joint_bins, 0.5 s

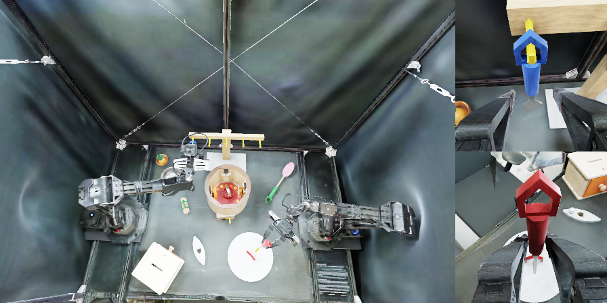R joints -11 -36 51 68 52 -89, -105 -172 254, -62 64 -46, 71 70 1, 17. L joints 18 3 21 -113 -65 77, 292 145 221, 87 0 -49, -1 -100 -1, 42. Camera -204 -17 1252, 44 0 -90, 3 -100 1

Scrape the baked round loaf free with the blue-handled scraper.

128 128 128 128 128 128 0 136 133 127 134 137 125 175
